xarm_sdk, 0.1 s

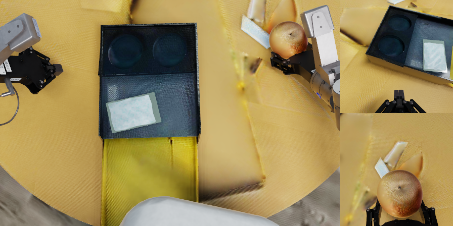R 508 -183 60, 63 30 -71, 43 -90 0, 66. L 379 280 139, 33 -62 -71, -88 -47 0, 0. Camera 73 23 1046, 26 3 -96, 12 -99 0
right.set_servo_cartesian([508.3, -183.3, 59.8, 180.0, -44.4, 25.4])
right.set_gripper_position(799)
left.set_servo_cartesian([379.5, 280.2, 138.5, 179.7, -45.0, -61.7])
left.set_gripper_position(0)

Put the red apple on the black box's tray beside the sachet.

right.set_servo_cartesian([493.3, -153.6, 103.1, 179.9, -45.3, 27.4])
right.set_gripper_position(771)
left.set_servo_cartesian([379.3, 280.4, 138.2, 179.8, -45.0, -61.7])
